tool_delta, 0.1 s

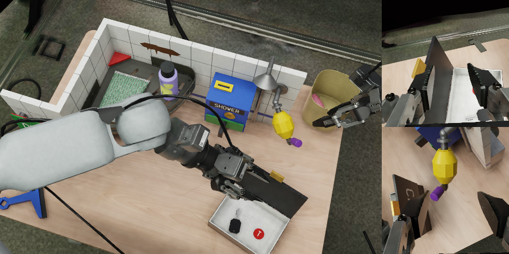R 282 763 383, -54 83 15, 70 35 62, 59. L 146 803 238, 77 60 -23, -38 13 -91, 38. Camera 994, 0 90 43, 100 0 0

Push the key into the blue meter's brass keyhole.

R484511457500500500501 L491512503487489526503
